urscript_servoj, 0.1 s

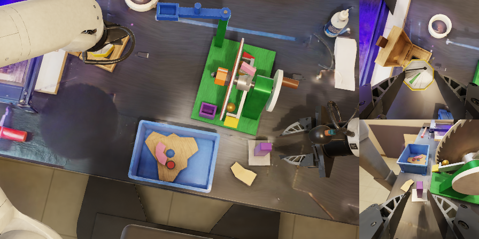R joints -47 -14 24 -99 32 -5 67, 312 -191 113, -12 70 -70, 99 16 -1, 45. L joints -32 -54 65 -96 -168 19 34, 481 258 124, 24 5 -97, 24 -97 1, 66. Camera 107 1 1068, 23 4 -97, 18 -98 0
servoj([-0.8137, -0.2509, 0.4255, -1.7254, 0.5519, -0.0865, 1.1678]) # right
rq_move(114) # right
servoj([-0.5601, -0.9431, 1.1343, -1.6730, -2.9337, 0.3290, 0.5899]) # left
rq_move(50) # left

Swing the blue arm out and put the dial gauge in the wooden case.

rq_move(111) # right
servoj([-0.4459, -0.9421, 1.0372, -1.5496, -3.0435, 0.3124, 0.7015]) # left
rq_move(176) # left
